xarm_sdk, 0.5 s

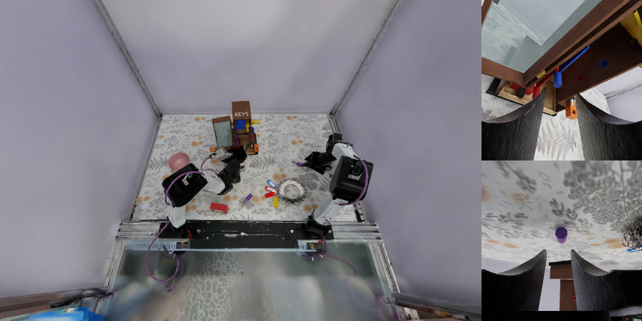R 350 -334 52, 18 24 -95, -85 53 -2, 37. L 383 35 142, 100 7 1, 4 -70 71, 44. Camera -173 -1 957, 51 2 -86, 1 -100 -2
right.set_servo_cartesian([349.8, -334.2, 52.4, -178.5, 17.3, -121.7])
right.set_gripper_position(356)
left.set_servo_cartesian([383.4, 35.0, 141.6, 89.3, -44.5, 94.3])
left.set_gripper_position(419)

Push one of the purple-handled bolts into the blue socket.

right.set_servo_cartesian([350.0, -330.7, 51.9, -180.0, 18.3, -122.3])
right.set_gripper_position(353)
left.set_servo_cartesian([381.5, 37.4, 138.4, 89.8, -44.9, 94.1])
left.set_gripper_position(417)
